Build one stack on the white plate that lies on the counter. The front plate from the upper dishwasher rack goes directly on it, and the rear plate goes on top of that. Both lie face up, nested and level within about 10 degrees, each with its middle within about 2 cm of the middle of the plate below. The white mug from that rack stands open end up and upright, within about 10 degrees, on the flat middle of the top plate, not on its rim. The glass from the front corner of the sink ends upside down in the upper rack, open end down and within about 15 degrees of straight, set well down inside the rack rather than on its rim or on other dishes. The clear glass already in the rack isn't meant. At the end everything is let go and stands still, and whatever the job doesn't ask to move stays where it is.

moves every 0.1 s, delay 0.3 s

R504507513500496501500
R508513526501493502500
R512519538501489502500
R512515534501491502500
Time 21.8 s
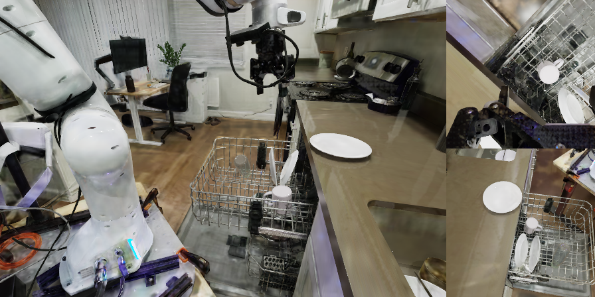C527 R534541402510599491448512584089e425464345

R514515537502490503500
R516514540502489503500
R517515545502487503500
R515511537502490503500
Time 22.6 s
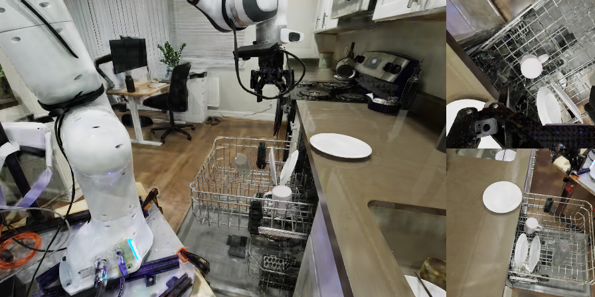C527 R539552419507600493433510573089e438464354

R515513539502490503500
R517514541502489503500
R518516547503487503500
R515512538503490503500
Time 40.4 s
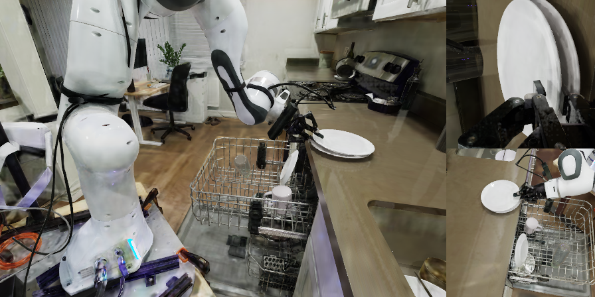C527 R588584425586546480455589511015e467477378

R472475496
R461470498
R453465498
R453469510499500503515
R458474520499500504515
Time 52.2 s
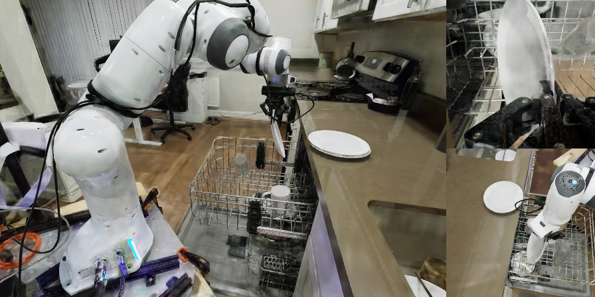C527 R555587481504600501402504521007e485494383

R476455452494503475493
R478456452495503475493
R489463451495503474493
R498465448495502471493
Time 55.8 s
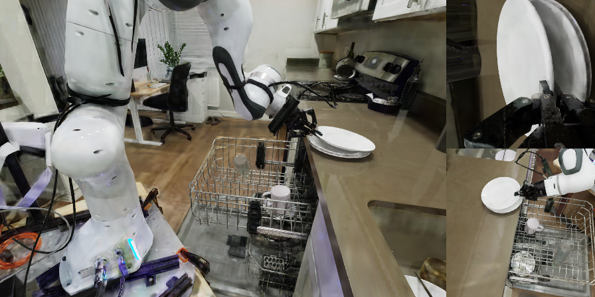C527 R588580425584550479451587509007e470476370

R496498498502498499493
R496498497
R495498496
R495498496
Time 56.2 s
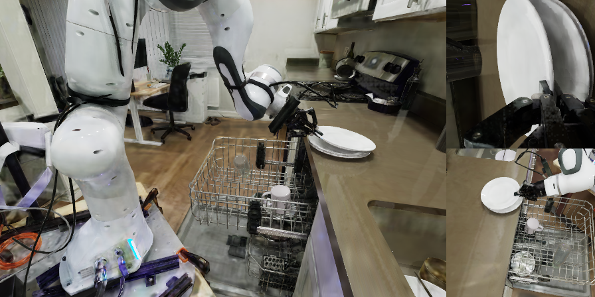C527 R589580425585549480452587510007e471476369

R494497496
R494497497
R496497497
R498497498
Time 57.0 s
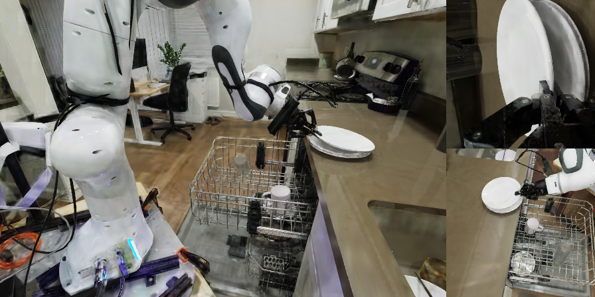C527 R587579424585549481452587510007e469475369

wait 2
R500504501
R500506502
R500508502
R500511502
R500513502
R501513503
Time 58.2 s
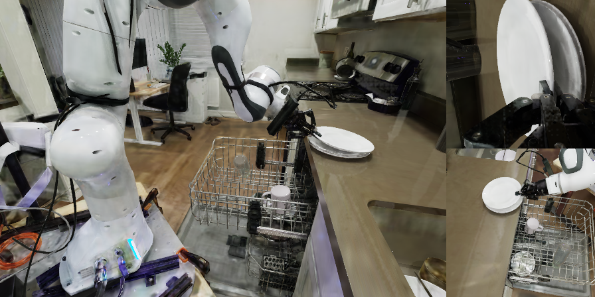C527 R587580424585549482452587511007e469475369

R501522502
R501522502
R501520502
R501518502
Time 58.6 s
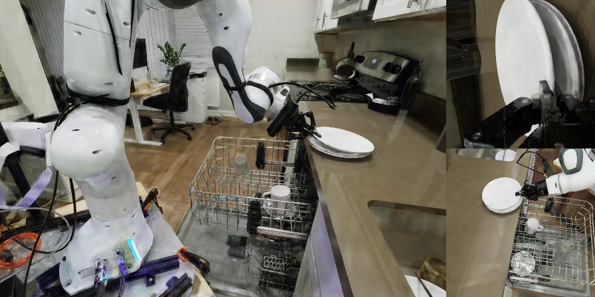C527 R587581424585549482452587511007e470475369

R501518502
R501517502
R500500500500500500493
R500500500
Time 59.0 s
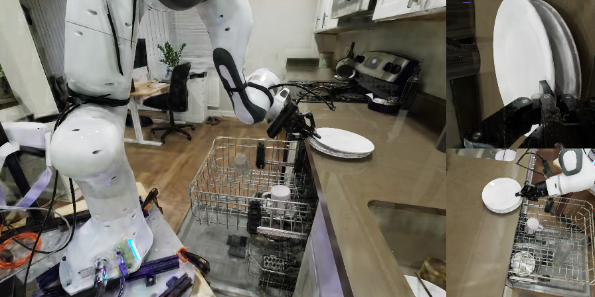C527 R587582424586548482453588510007e470476369

hold
hold
R502496499500500500514
R503493499
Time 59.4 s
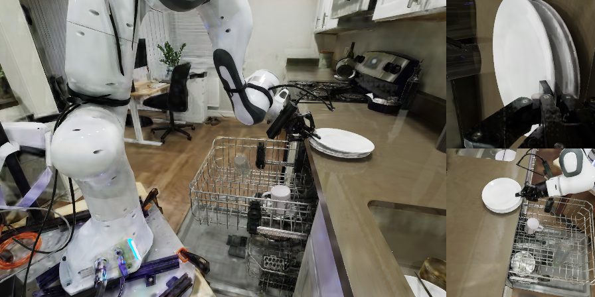C527 R587583424586547482454588510007e471476370

R505490499500500500509
R503491499
R498491499
R494488499
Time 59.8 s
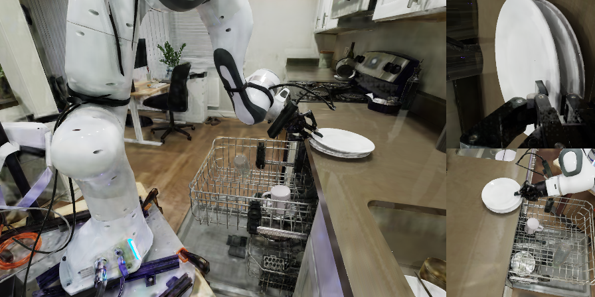C527 R588581424586547481454588510021e471476369

R483482499
R472477498
R462472498
R456469497498498501500
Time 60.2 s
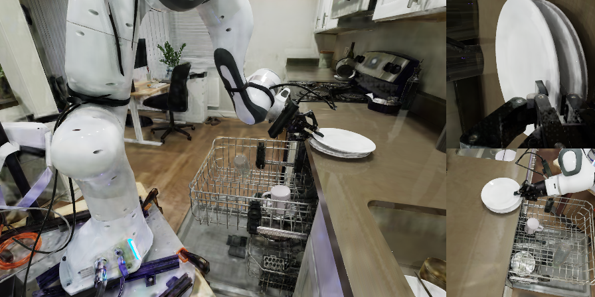C527 R588581424586547481454588511016e469475369

R456476499493494503508
R458485501487490504508
R461495503483486506513
R463503505481484507507
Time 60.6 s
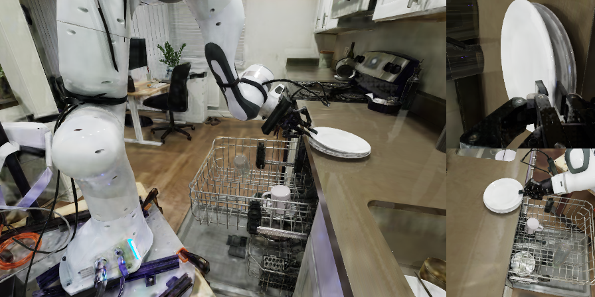C527 R579577425586548482453588510019e464472368

R466510506479483508512
R468513506479483508507
R471517506478482508511
R473520506478482508506
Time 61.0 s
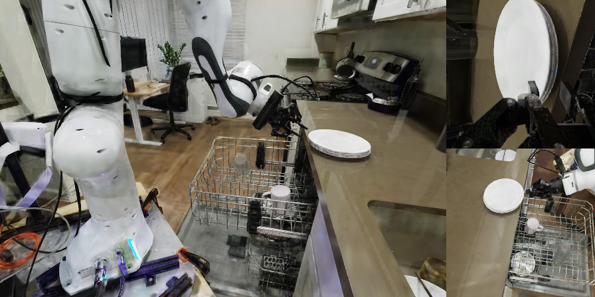C527 R571579427585550486448585489034e459470367

R477525506478481508510
R480529506479481508506
R483535506479481508510
R485539506479481508506
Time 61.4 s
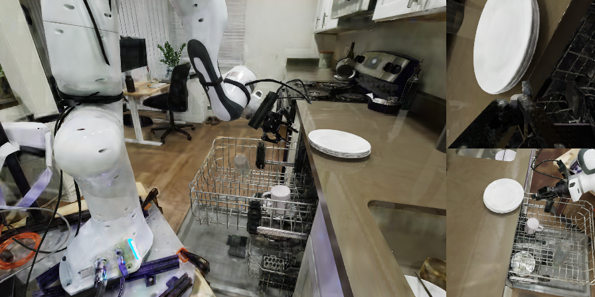C527 R563586429583554489446576463047e459470368

R487542506479481508509
R488544506479481508505
R489544506479481508509
R491544506479481508506
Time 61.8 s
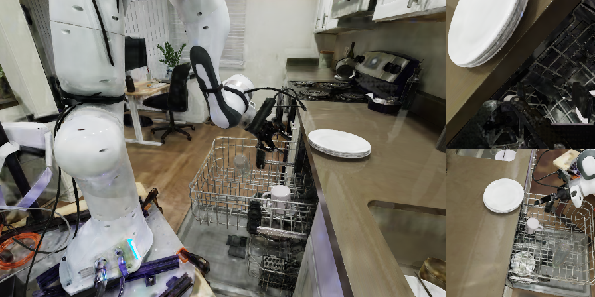C527 R559597429581558492449562440058e463472370

R493544508479480508509
R495544509479480508505
R495544510480480508509
R495545511480481509505
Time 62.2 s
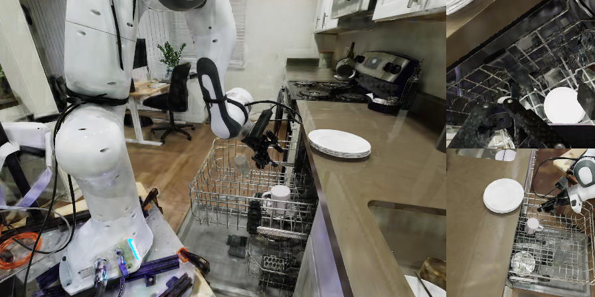C527 R555611429577563492457543421069e470477373

R495542511481482508509
R497537511483483507505
R498531511486485506505
R500519510491489504500
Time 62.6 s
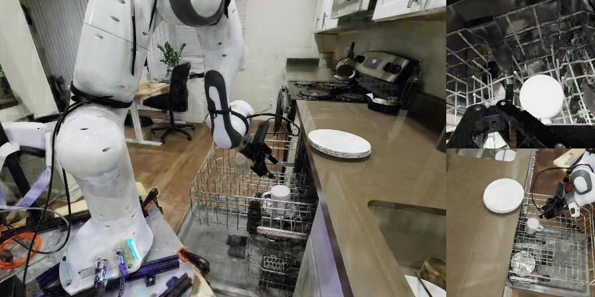C527 R552624429573567492469522408078e476482377

R500515509492491504505
R500511509493492503505
R500510509494492503505
R500510508494493503500
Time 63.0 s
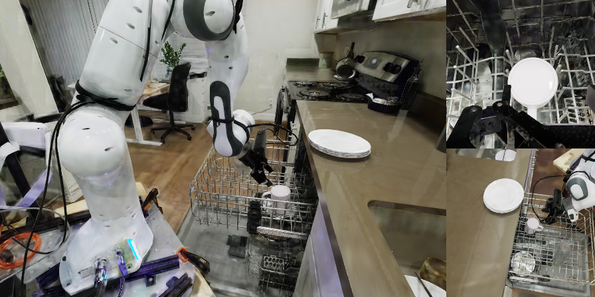C527 R551633430571570491478510403083e481487380

R500509508495493503500
R500509508495494503500
R499508508495494503500
R499508508496494503500
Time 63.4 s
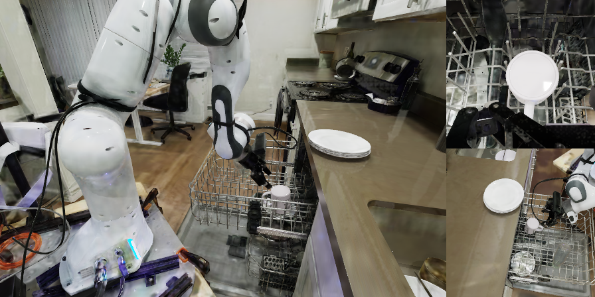C527 R551636430570571491483504402088e483490382

R500505507497496502500
R500502507498497502500
R501499507499497501500
R501498507
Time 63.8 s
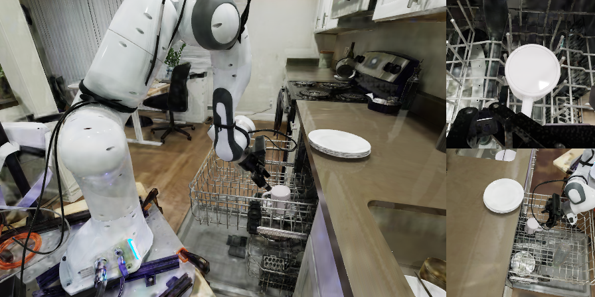C527 R550639430569571490486500401088e484491383

R501497507
R501497507
R501498506
R500499503
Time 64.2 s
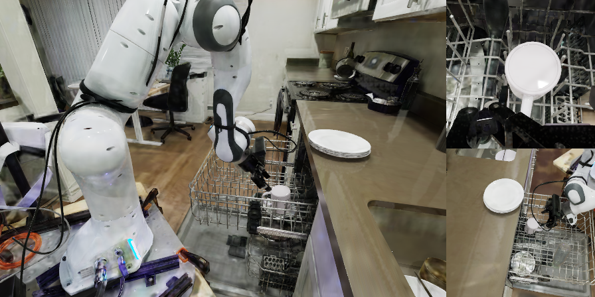C527 R550640430569571490487499401088e484492383

hold
hold
hold
hold
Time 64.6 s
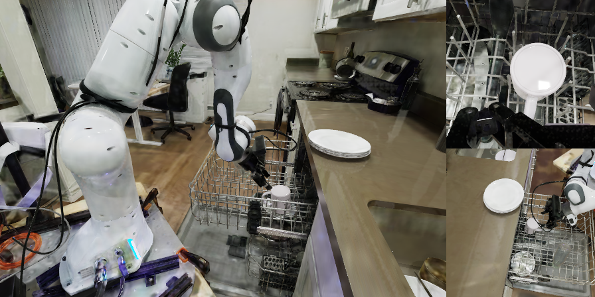C527 R551639432569572491489499401088e484492383

hold
R511505500
R520511500
R521512500
R522516501500499501500
R520518502
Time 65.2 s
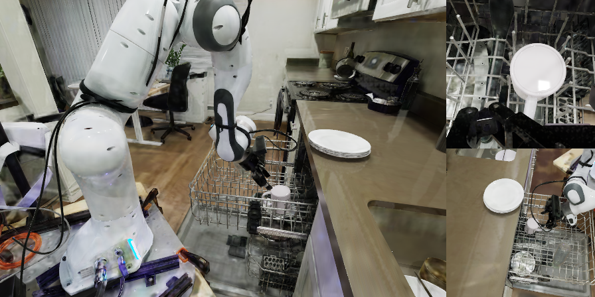C527 R552639432569572491489499401088e485493383

R519517502
R516515502
R514514501
R512513501
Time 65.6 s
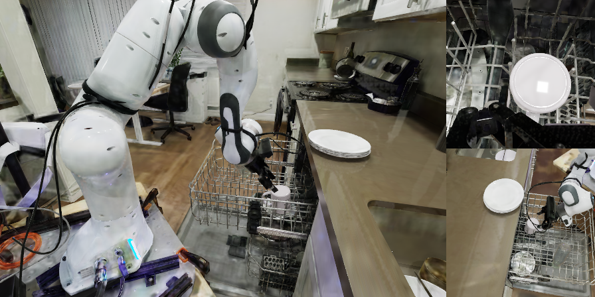C527 R558643431569572491489498401088e488496384

R510512500
R510511500
R509511500
R509510500
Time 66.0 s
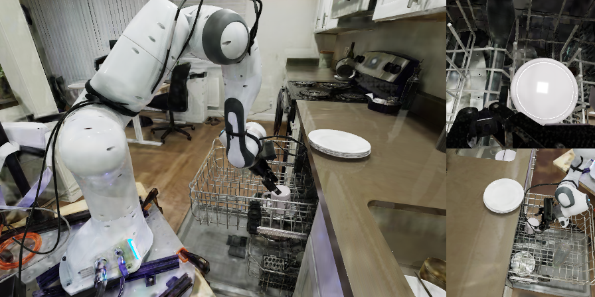C527 R561646431569572491489498401088e490499385

R507508500
R505507500
R503505500
R502504500
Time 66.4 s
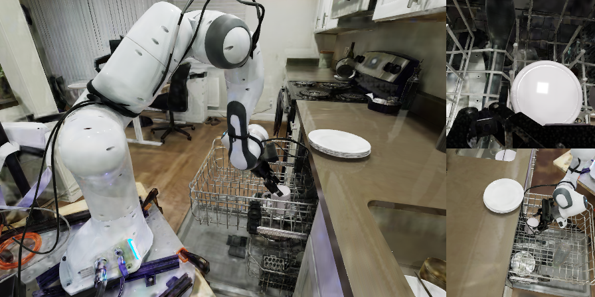C527 R563647431569572491489498401088e491501385

R502503500
R502503500
R502503500
R501502500
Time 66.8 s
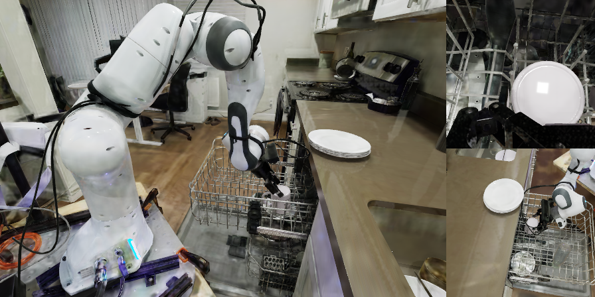C527 R563648431569572491490498401088e492502385

hold
hold
hold
hold
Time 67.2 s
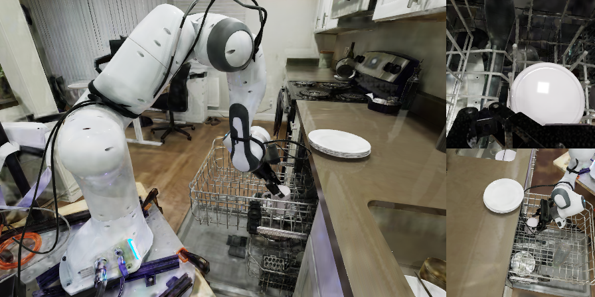C527 R564649431568572492490498401088e492502384

hold
hold
hold
R502502499
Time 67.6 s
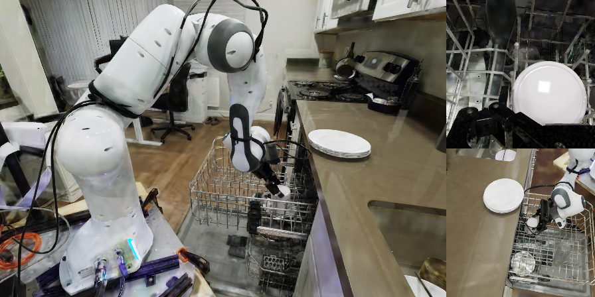C527 R564649432568573492490499401088e493503384

R503505498500500499500
R503505499
R504507498
R505508499
R505506499
R506507499
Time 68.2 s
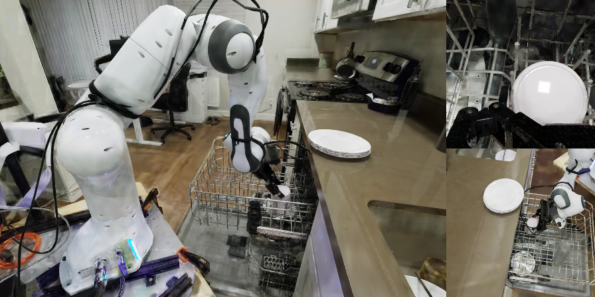C527 R564650431568573492491498400088e493503384

R506507499
R505506499
R504504498
R503503498
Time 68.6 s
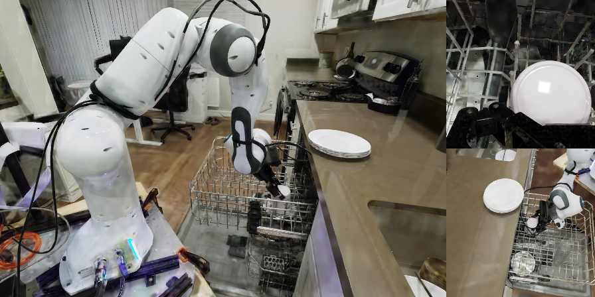C527 R565652431568573492491498400088e494505384

R503501498
R502500499
R502500499
hold
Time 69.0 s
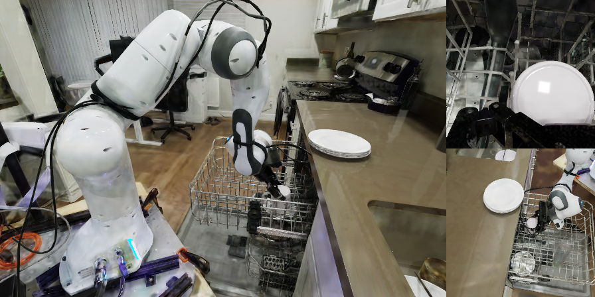C527 R566653431568573492491498400088e495506384

hold
hold
hold
hold
hold
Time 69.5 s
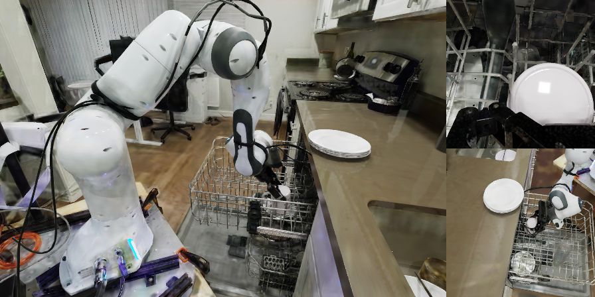C527 R566653431569572492490499401088e495506384

hold
hold
hold
hold
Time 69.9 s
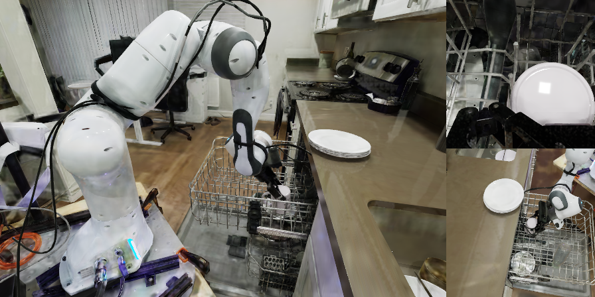C527 R566653431569572492490499400088e495506385

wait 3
R500500499500500500460
R500500499500500500460
R500500500500500500460
R500500500500500500460
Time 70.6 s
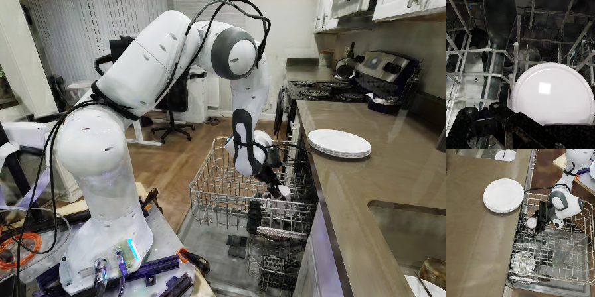C527 R566653431569572492490499401085e495506385

R500500500500500500460
R500500500500500500460
hold
hold
